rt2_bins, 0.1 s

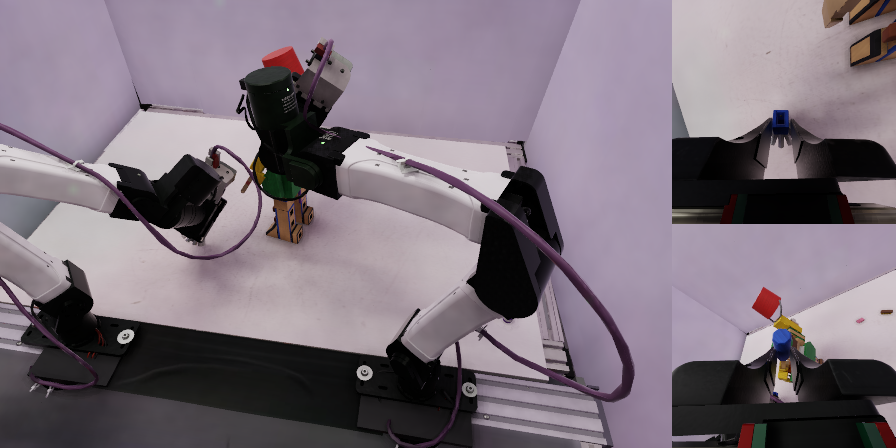R 283 -52 345, 100 4 -8, 0 -86 -51, 22. L 250 160 72, 75 1 -66, -29 -90 -34, 28. Camera -346 -219 727, 70 11 -71, 15 -99 0

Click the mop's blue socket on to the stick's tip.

0 128 128 128 128 128 128 224 130 124 128 130 115 123 221
